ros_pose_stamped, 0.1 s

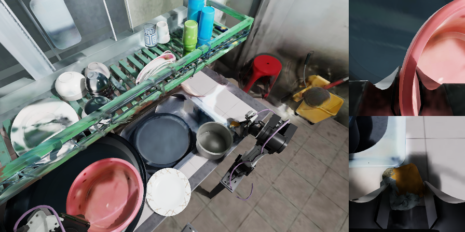R 155 -455 28, 94 -8 -32, -9 -100 -1, 48. L 322 392 285, 75 -9 -66, 10 -97 24, 19. Camera 72 188 966, 37 -39 -84, -73 -68 0
right_pose: {position: {x: 0.1547, y: -0.4546, z: 0.0284}, orientation: {x: 0.812, y: -0.038, z: 0.582, w: 0.021}}
right_gripper: {position: 0.0483}
left_pose: {position: {x: 0.3216, y: 0.3919, z: 0.2849}, orientation: {x: 0.907, y: 0.093, z: 0.402, w: 0.089}}
left_gripper: {position: 0.0194}

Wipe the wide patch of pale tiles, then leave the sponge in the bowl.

right_pose: {position: {x: 0.1522, y: -0.4535, z: 0.0229}, orientation: {x: 0.820, y: -0.046, z: 0.570, w: 0.018}}
right_gripper: {position: 0.0044}
left_pose: {position: {x: 0.3218, y: 0.3920, z: 0.2847}, orientation: {x: 0.907, y: 0.093, z: 0.402, w: 0.089}}
left_gripper: {position: 0.0000}
